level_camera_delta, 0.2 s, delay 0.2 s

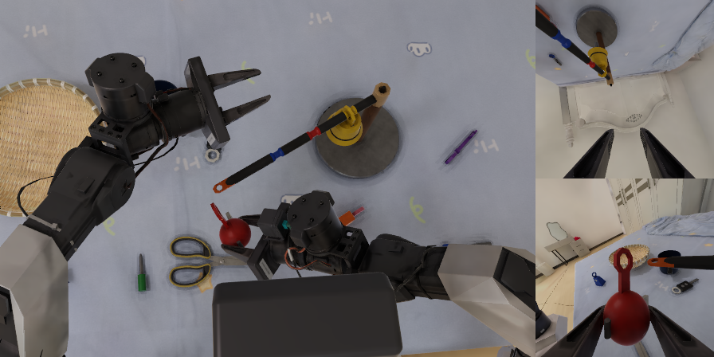R -48 794 101, -81 55 22, 45 31 84, 49. L -16 628 275, 89 19 41, -37 -25 90, 32. Camera 1002, 0 97 23, 100 0 0

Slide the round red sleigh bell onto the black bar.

R484514512490499501457 L500500500500500500501
